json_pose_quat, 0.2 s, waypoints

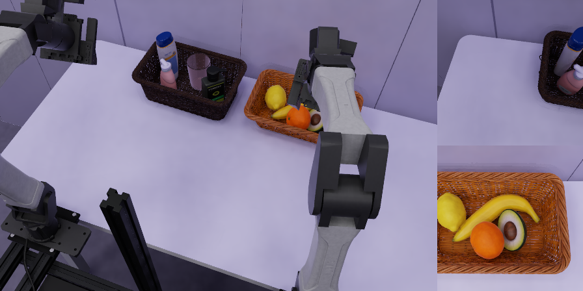R 429 -196 196, 57 -1 -82, 0 -100 1, 74. L 341 359 255, 69 12 -71, 17 -99 0, 73. Camera -271 -223 982, 55 21 -81, 35 -94 -1
{"right": {"position": [0.429, -0.196, 0.196], "rotation": [0.003, 0.954, -0.001, 0.300], "gripper": 0.074}, "left": {"position": [0.341, 0.359, 0.255], "rotation": [0.034, -0.923, -0.077, -0.376], "gripper": 0.073}}

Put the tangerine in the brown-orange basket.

{"done": true}
